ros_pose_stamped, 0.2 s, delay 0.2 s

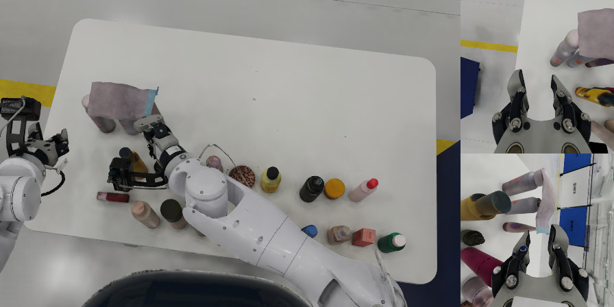R 534 185 179, 69 60 -40, 48 3 88, 35. L 517 393 154, 74 3 -67, 5 -100 1, 47. Camera 207 -14 1067, 30 2 -95, 6 -100 0
right_pose: {position: {x: 0.5343, y: 0.1850, z: 0.1788}, orientation: {x: 0.456, y: 0.702, z: 0.526, w: 0.149}}
right_gripper: {position: 0.0346}
left_pose: {position: {x: 0.5168, y: 0.3929, z: 0.1545}, orientation: {x: -0.914, y: -0.024, z: -0.404, w: 0.007}}
left_gripper: {position: 0.0468}

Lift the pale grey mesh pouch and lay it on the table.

right_pose: {position: {x: 0.5452, y: 0.1876, z: 0.1716}, orientation: {x: 0.456, y: 0.704, z: 0.525, w: 0.147}}
right_gripper: {position: 0.0340}
left_pose: {position: {x: 0.5163, y: 0.3938, z: 0.1535}, orientation: {x: -0.915, y: -0.025, z: -0.403, w: 0.008}}
left_gripper: {position: 0.0481}
